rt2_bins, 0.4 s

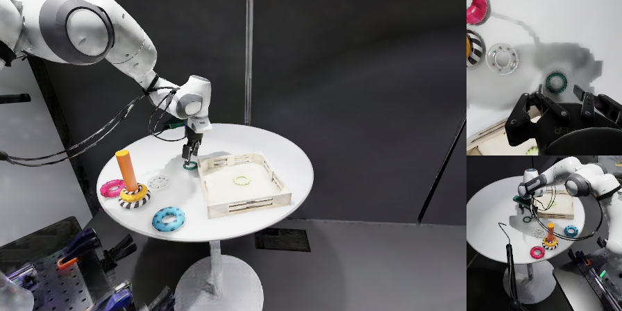R 639 257 37, -11 18 -98, 85 52 0, 80. Camera 183 -488 530, 60 64 -49, 72 -69 -1

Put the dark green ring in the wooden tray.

0 128 131 120 128 128 128 24
